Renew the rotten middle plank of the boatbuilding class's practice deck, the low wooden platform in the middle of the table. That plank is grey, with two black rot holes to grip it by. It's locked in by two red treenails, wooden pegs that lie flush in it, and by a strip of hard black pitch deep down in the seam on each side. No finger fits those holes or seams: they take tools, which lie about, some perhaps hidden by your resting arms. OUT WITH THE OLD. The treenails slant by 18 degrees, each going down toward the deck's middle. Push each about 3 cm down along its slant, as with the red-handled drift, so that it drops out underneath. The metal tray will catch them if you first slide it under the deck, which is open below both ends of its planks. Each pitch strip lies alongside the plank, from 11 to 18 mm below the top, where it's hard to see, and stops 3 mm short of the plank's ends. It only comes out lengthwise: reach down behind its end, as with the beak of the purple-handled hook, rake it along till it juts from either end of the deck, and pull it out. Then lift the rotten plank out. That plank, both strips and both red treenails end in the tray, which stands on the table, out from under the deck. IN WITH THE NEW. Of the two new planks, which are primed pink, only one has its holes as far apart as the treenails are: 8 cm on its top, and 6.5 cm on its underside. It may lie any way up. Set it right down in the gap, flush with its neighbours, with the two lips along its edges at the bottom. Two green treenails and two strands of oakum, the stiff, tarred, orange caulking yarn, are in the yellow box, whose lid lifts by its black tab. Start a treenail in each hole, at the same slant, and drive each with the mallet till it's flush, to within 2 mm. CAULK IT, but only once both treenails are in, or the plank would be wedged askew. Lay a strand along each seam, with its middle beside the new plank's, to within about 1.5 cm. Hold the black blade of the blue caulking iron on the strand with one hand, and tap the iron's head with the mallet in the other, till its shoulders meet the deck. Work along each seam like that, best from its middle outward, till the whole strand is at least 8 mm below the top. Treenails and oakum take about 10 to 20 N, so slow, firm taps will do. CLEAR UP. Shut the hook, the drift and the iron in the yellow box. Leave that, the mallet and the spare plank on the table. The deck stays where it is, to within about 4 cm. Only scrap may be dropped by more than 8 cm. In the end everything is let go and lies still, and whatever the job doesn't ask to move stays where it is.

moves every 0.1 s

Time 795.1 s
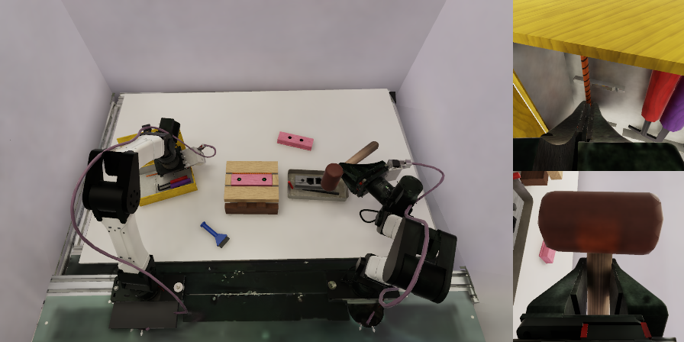C559 R564695371444508583496400508025 L420734388490596526532527409003

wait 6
L499487500
L497474500
L497461499
L498447501
L501431492503499497497
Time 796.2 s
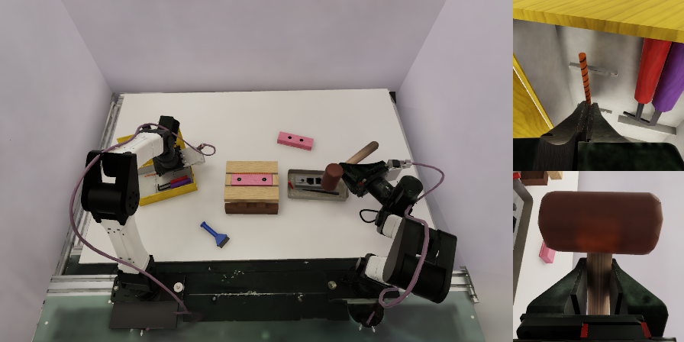C559 R564695371444508583496400508025 L420730386490597523532525408003

L502421481505498495497
L525430468501501493497
L548442464498504492497
L569461468494507491497
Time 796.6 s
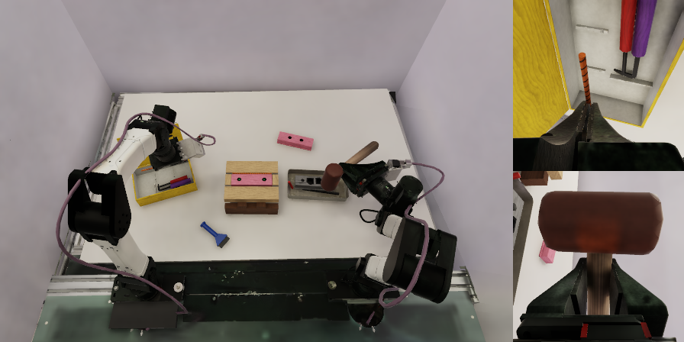C559 R564695371444508583496400508025 L428712380496596526531526409003

L582475471491510491497
L581480475490508492497
L578483479491507492497
L578488481490506493497
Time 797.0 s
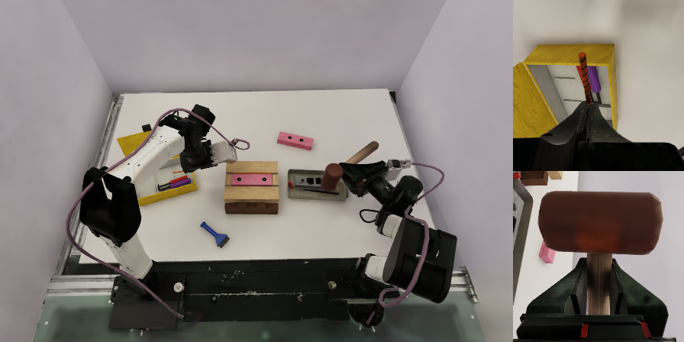C559 R564695371444508583496400508025 L455708374506598519519517403003

L577491480489507494497
L578490481489507495497
L578490482490507495497
L573491481490507497497
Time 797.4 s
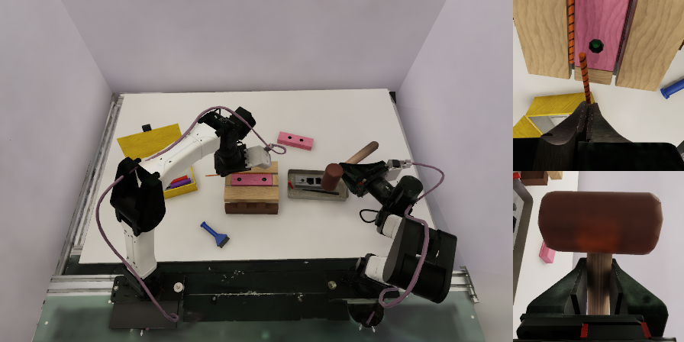C559 R564695371444508583496400508025 L481708370512599509509508401003

L568492480490507499497
L549497482491506506497
L531502484493504512497
L510508487495502514497
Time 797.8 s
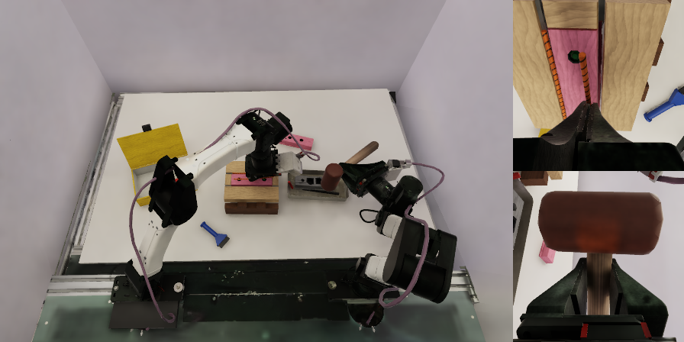C559 R564695371444508583496400508025 L501710367510599502500502400003

L495510490497500514497
L488503495499499510497
L490495500500499506497
L492493501501499504497
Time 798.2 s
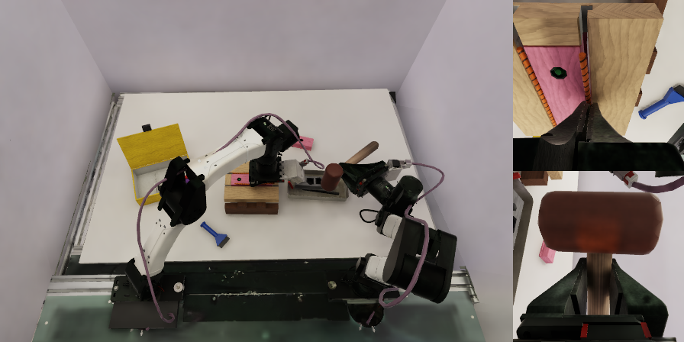C559 R564695371444508583496400508025 L500714365502600499500499400003

L493493501
L494492501
L495493501
L496493501
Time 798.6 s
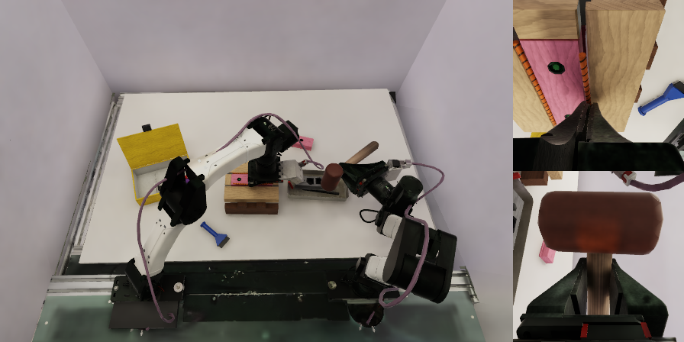C559 R564695371444508583496400508025 L499713364500600500501500400003

L498494501
L499497501
hold
hold
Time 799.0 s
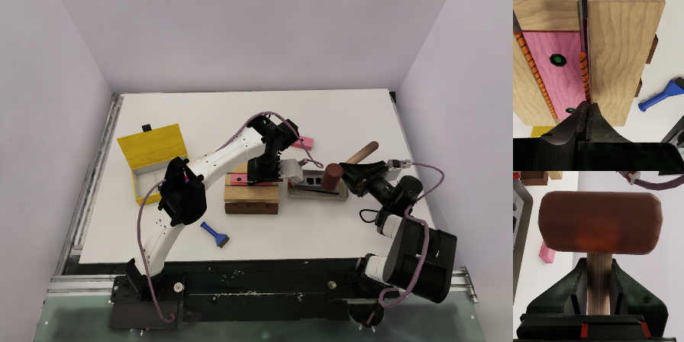C559 R564695371444508583496400508025 L499712365499600500501500400003

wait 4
L499502502
L498505502
L499506502
L499508501
L499509499
L498510499
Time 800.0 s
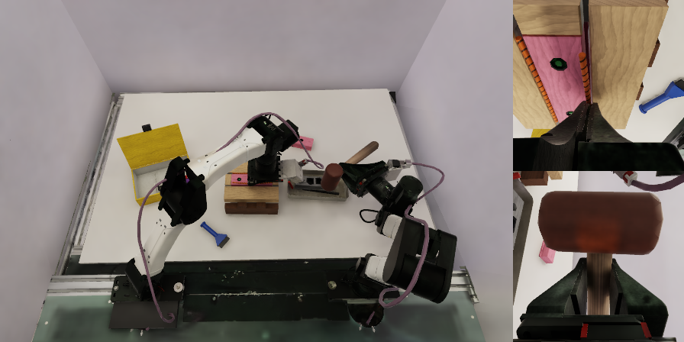C559 R564695371444508583496400508025 L499713365499600500501500400003

L498508499
L499506499
L498505499
L498504499
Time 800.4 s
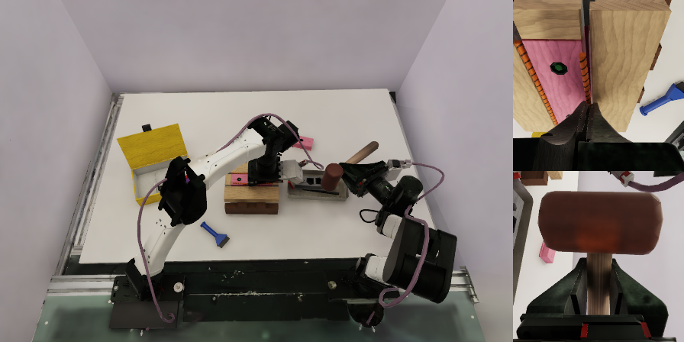C559 R564695371444508583496400508025 L499714365499600500501500400003

L497504498499500501514
L497504498
L498503498
L498502499500500500491
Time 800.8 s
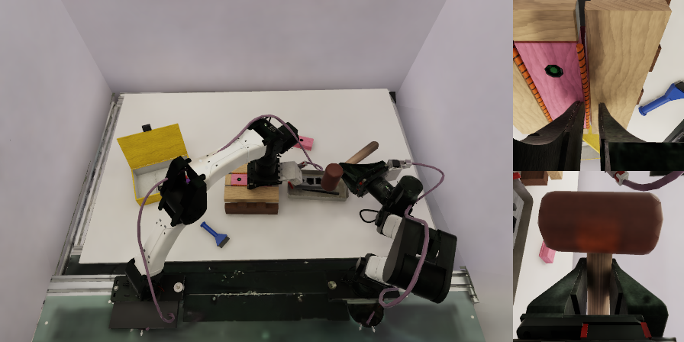C559 R564695371444508583496400508025 L498715364498600499501499400014

L500500500500500499490
L500499501500500499494
L501497502
L501497502
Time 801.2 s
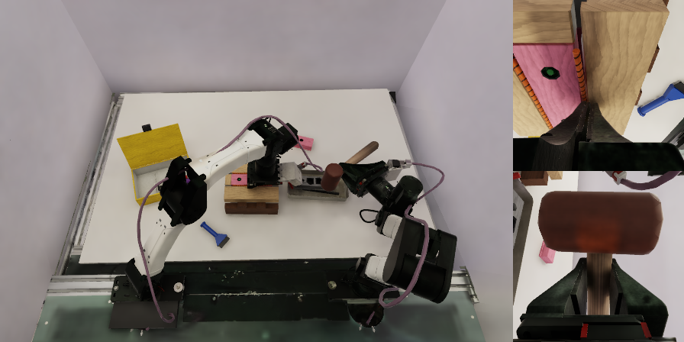C559 R564695371444508583496400508025 L498715364498600498501498400003

L500497502
L500497502501500499505
L500498502501500499505
L501498502
L500498501
